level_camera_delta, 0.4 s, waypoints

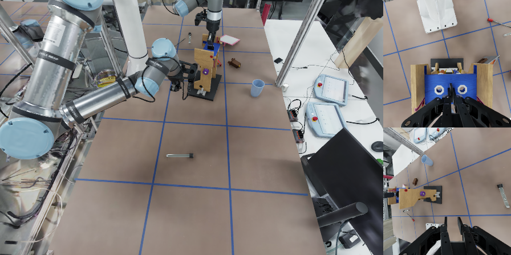R -54 662 727, 13 89 43, -24 45 -86, 31. L 118 695 1090, -1 100 0, 31 0 95, 7. Camera 1008, 0 82 58, 100 0 0

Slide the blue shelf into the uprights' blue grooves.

R500500500500500500499 L495500502500500500493
